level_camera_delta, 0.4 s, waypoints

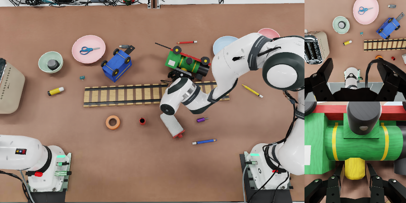R 164 1011 569, 31 49 81, 92 6 -39, 45. L -472 494 603, 0 100 0, 100 0 0, 87. Camera 1035, -1 93 36, 100 1 0

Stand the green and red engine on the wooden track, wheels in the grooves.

R500500499500499501460
